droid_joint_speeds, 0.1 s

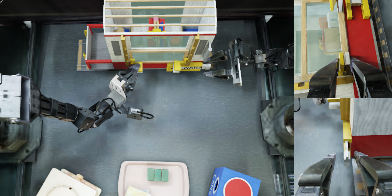R joints -73 18 59 -77 -70 15, 203 -193 63, -1 96 -29, 100 0 -2, 31. L joints 4 24 44 132 70 -74, 189 42 112, 74 -67 -7, -5 4 -100, 16. Camera -147 20 976, 26 -1 -96, -2 -100 0

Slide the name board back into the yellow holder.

[-0.23, -0.06, 0.11, -0.24, -0.07, -0.05, 0.46, 0.00, 0.00, 0.00, 0.00, 0.00, 0.00, 1.00]
